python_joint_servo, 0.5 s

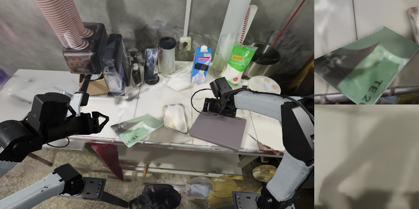R joints 23 109 68 -28 14 32, 398 -231 181, 42 -9 -90, -20 -98 0, 98. L joints -31 41 53 -58 -4 -31, 192 259 382, 65 -30 -70, -9 -94 32, 76. Camera -77 -1 868, 58 9 -81, 9 -99 -4
right.servo_j([0.409, 1.898, 1.187, -0.484, 0.251, 0.565])
right.gripper.move(0.098)
left.servo_j([-0.535, 0.707, 0.930, -1.004, -0.067, -0.535])
left.gripper.move(0.076)

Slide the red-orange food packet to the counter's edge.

right.servo_j([0.468, 1.811, 1.025, -0.458, 0.170, 0.431])
left.servo_j([-1.042, 0.637, 0.718, -0.813, -0.424, -1.031])
left.gripper.move(0.075)
